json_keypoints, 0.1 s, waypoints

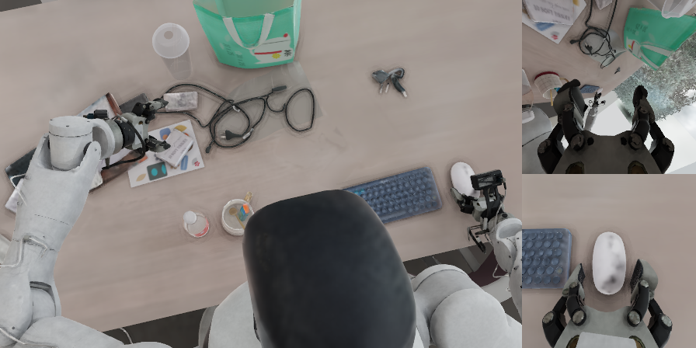R 234 -555 24, 79 -1 -62, -1 -100 0, 85. L 525 173 247, 29 -64 -71, 77 -28 57, 84. Camera 101 50 1332, 23 -6 -97, -25 -97 0
{"right": {"points": [139.9, -554.6, 98.3, 234.7, -502.8, 24.1, 234.1, -608.0, 24.5]}, "left": {"points": [489.5, 250.2, 332.6, 564.4, 158.5, 277.2, 484.6, 188.1, 217.7]}}

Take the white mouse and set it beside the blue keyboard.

{"right": {"points": [135.7, -554.4, 107.5, 230.5, -502.6, 33.2, 229.8, -608.4, 33.7]}, "left": {"points": [490.3, 250.4, 332.7, 565.5, 158.3, 277.6, 484.6, 188.4, 217.4]}}
